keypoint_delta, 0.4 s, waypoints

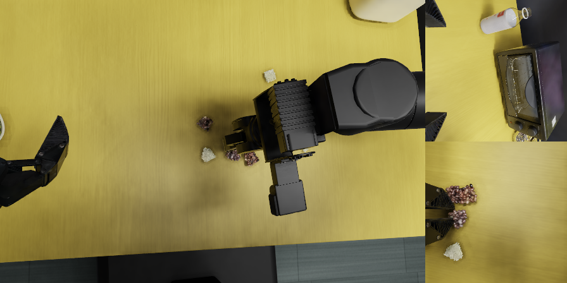R 195 687 87, 0 100 0, -98 0 -18, 14. L -135 503 111, 20 59 78, 97 0 -25, 108. Camera 704, 22 97 13, 98 -22 0

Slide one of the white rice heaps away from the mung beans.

R505485496495501500505501497
